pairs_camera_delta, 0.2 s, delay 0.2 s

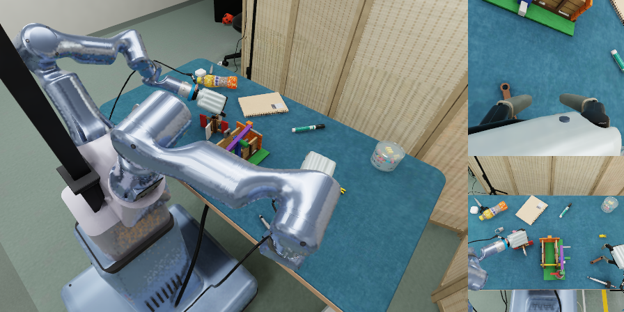R 202 46 796, -16 16 97, 47 -85 21, 34, tips -6 68 134, -4 125 141, -12 86 85, -30 85 81, -49 91 78. L -65 -180 1149, 24 28 93, 89 31 -32, 6, tips -8 79 131, -6 112 138, 5 86 86, 23 87 81, 41 93 79. Camera 780, 0 -68 -73

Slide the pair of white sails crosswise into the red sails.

R: position x=+0 y=+0 z=+0 grip=+5 thumb thumb_x=+0 thumb_y=+0 thumb_z=+0 index index_x=+0 index_y=+0 index_z=+0 middle middle_x=+0 middle_y=+0 middle_z=+0 | L: position x=+0 y=+1 z=+1 rotation rx=+0.0 ry=-0.1 rz=+0.0 grip=+13 thumb thumb_x=+0 thumb_y=-4 thumb_z=+1 index index_x=+0 index_y=+3 index_z=+1 ring ring_x=+0 ring_y=+0 ring_z=+0
